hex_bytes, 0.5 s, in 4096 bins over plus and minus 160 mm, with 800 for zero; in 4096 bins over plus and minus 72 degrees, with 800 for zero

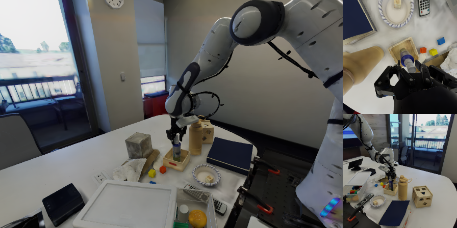R 25 471 755, 0 100 -1, -80 0 -60, 57. Camera 625, -1 36 93, 100 2 0

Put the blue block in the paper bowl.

8078027D88008008005C1
